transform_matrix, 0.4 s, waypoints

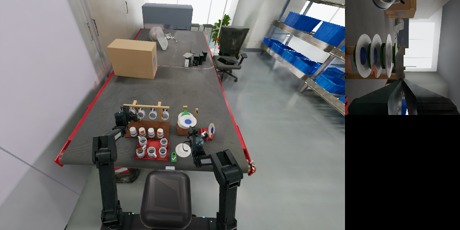R 517 -102 209, 99 14 -1, 1 0 100, 3. L 640 339 172, 95 -4 -32, 5 100 0, 56. Camera -72 11 930, 69 1 -72, 6 -100 3
right matrix: -0.145 0.009 0.989 0.517 0.989 0.000 0.145 -0.102 0.001 1.000 -0.009 0.209; gripper: 0.003
left matrix: -0.322 0.046 0.946 0.640 0.012 0.999 -0.044 0.339 -0.947 -0.002 -0.322 0.172; gripper: 0.056

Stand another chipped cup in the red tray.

right matrix: -0.146 0.011 0.989 0.558 0.989 -0.001 0.146 -0.095 0.003 1.000 -0.010 0.210; gripper: 0.000
left matrix: -0.355 0.016 0.935 0.601 -0.008 1.000 -0.021 0.336 -0.935 -0.015 -0.354 0.169; gripper: 0.040
